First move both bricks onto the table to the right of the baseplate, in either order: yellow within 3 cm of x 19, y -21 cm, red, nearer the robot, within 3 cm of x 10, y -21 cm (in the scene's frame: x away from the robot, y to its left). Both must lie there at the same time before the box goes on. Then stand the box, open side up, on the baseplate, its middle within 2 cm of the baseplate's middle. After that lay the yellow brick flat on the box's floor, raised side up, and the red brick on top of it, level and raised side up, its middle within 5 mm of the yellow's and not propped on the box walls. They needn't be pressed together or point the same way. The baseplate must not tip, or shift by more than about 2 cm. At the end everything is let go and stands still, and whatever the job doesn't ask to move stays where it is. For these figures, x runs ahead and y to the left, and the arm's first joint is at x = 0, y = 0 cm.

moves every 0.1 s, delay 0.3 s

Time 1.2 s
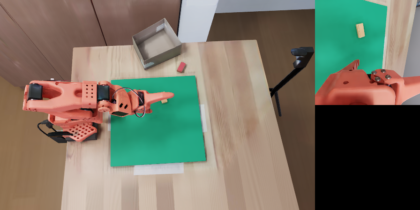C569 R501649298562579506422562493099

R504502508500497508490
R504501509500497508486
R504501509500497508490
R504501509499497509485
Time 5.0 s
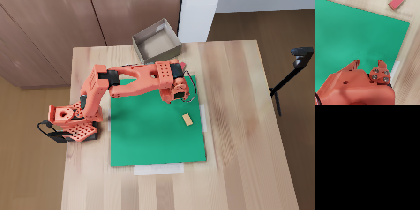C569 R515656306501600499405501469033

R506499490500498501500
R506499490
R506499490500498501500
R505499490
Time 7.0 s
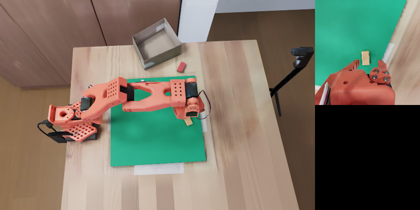C569 R523657296503600499407503463033

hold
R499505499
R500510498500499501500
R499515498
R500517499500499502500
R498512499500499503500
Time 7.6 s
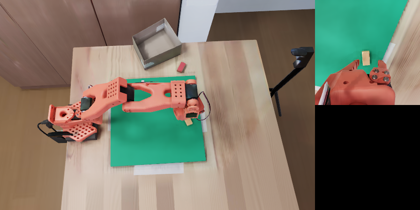C569 R523658296503600499407502463033

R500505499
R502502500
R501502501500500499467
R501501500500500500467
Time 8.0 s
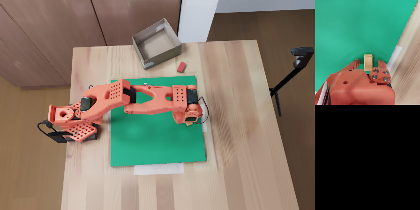C569 R522664295499600499408499462033

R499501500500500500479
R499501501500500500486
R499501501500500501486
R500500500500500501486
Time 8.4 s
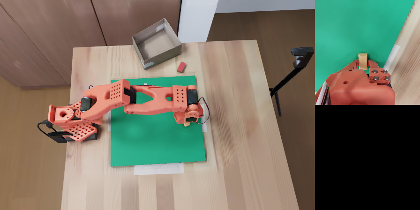C569 R523664295502600499408501462014

R499495500
R500489500500500499490
R501484500500500497490
R502482500500500496490
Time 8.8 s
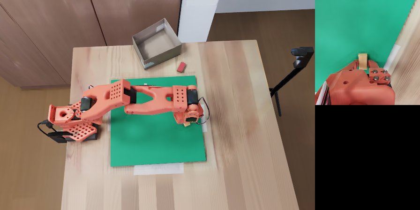C569 R522664295500600499408499462014

R501489500
R501496501
R501497500
R500497500
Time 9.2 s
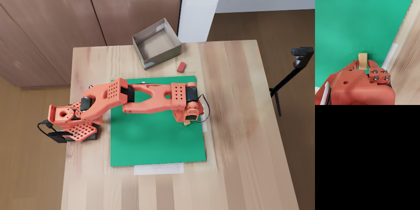C569 R522659295502600499408502462014

R500497500
R501497500
hold
hold
hold
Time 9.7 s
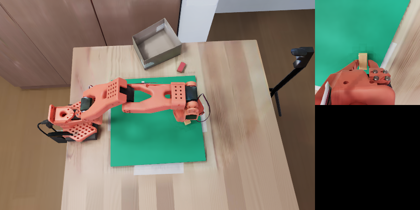C569 R523659295503600499408502462014

hold
R500496491500503499490
R500493482500506499490
R498495474500512499490
R498498471500517499490
R496499469500519500490
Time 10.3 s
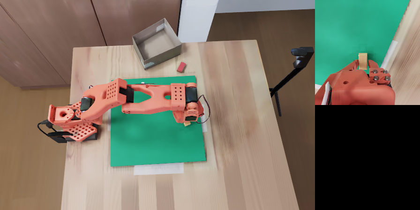C569 R522658293503600499407502464014

R494501469501520500490
R493501470500520500490
R492501471500520500490
R491501471500519500490
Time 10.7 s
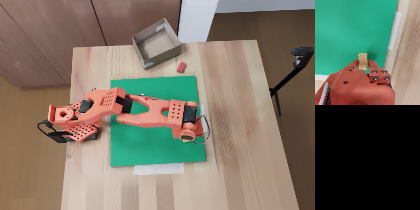C569 R521656279503600499401503489014

R489501471500519500490
R487501472500519500490
R486502473501520500490
R484502473501520500490
